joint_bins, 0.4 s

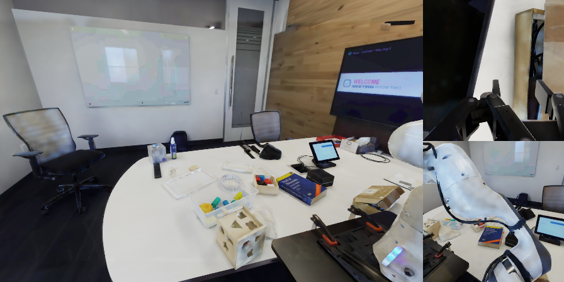R joints -61 54 -22 -97 58 119 -47, 199 -552 111, 45 29 -84, 83 20 51, 45. Camera -149 619 671, 90 -28 -35, -29 -96 2

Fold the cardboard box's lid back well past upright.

129 139 136 132 134 138 127 133
